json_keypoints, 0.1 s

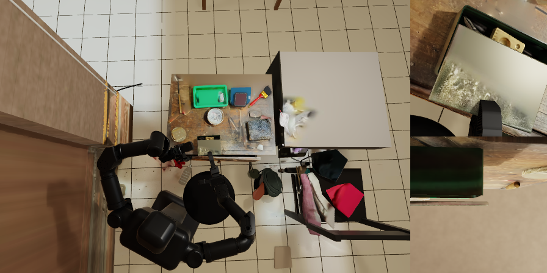R 540 -57 50, 76 66 0, 0 0 100, 4. L 480 66 144, 32 -28 -91, -66 -75 0, 60. Camera 393 -97 1499, 16 8 -98, 44 -90 0
{"right": {"points": [449.1, -135.9, 50.7, 539.7, -57.3, 38.4, 539.8, -57.2, 62.0]}, "left": {"points": [441.6, 98.9, 253.0, 453.1, 35.5, 144.0, 506.3, 95.6, 144.2]}}

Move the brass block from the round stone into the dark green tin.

{"right": {"points": [450.2, -135.5, 46.5, 540.1, -56.1, 28.1, 540.2, -56.1, 64.1]}, "left": {"points": [441.9, 99.0, 253.1, 453.2, 35.5, 144.1, 506.5, 95.8, 144.3]}}
